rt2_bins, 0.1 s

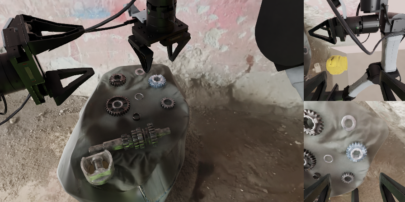R 394 -49 79, -1 0 -100, 55 -83 0, 72. L 271 85 190, 44 -90 1, -6 -2 100, 81. Camera -22 -17 408, 66 -3 -75, -2 -100 2

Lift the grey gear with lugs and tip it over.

0 128 128 128 128 128 128 69 128 128 128 128 128 128 46
